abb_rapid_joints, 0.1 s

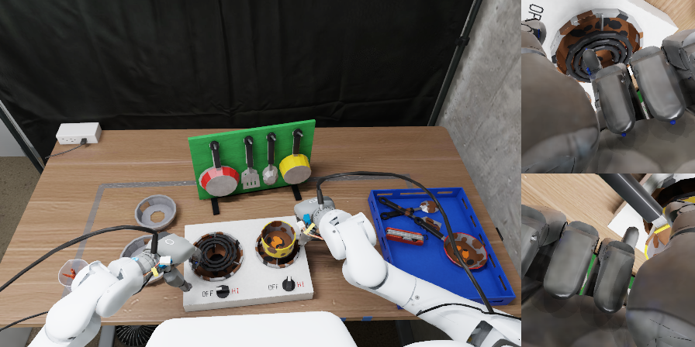R joints -38 -55 -42 -140 -59 -42 61, 468 -133 133, -1 -9 -100, -99 11 0, 32, tips -63 -142 233, -59 -183 233, -30 -144 134, -9 -147 130, 10 -154 122. L joints 85 53 -6 -144 46 1 -44, 364 157 125, 0 0 -100, 98 -19 0, 42, tips -64 142 225, -63 195 226, -30 153 127, -9 155 123, 10 161 115. Camera -88 3 1013, 66 -3 -75, -4 -100 0
T_ROB_R: MoveAbsJ [-38.0,-55.1,-42.0,-140.1,-59.4,-42.1,61.4], vmax, fine, tool0;
T_ROB_R: g_MoveTo 31.7;
T_ROB_R: Set_thumb [-63.4,-142.1,232.6];
T_ROB_R: Set_index [-59.4,-182.7,233.0];
T_ROB_R: Set_middle [-29.9,-144.4,133.8];
T_ROB_R: Set_ring [-9.0,-146.6,130.4];
T_ROB_R: Set_little [10.0,-153.6,122.4];
T_ROB_L: MoveAbsJ [84.7,53.0,-5.9,-144.3,46.5,0.9,-44.0], vmax, fine, tool0;
T_ROB_L: g_MoveTo 42.3;
T_ROB_L: Set_thumb [-64.4,142.4,225.2];
T_ROB_L: Set_index [-63.1,194.6,225.9];
T_ROB_L: Set_middle [-30.0,153.3,127.4];
T_ROB_L: Set_ring [-9.1,155.0,123.5];
T_ROB_L: Set_little [10.2,160.8,115.3];

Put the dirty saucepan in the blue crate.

T_ROB_R: MoveAbsJ [-39.0,-54.7,-42.9,-138.0,-59.2,-41.4,58.6], vmax, fine, tool0;
T_ROB_R: g_MoveTo 34.1;
T_ROB_R: Set_thumb [-63.3,-142.3,232.6];
T_ROB_R: Set_index [-59.3,-182.4,232.9];
T_ROB_R: Set_middle [-29.8,-144.3,134.0];
T_ROB_L: g_MoveTo 44.9;
T_ROB_L: Set_thumb [-64.1,142.9,225.1];
T_ROB_L: Set_index [-62.8,193.9,225.8];
T_ROB_L: Set_ring [-9.0,155.0,123.6];
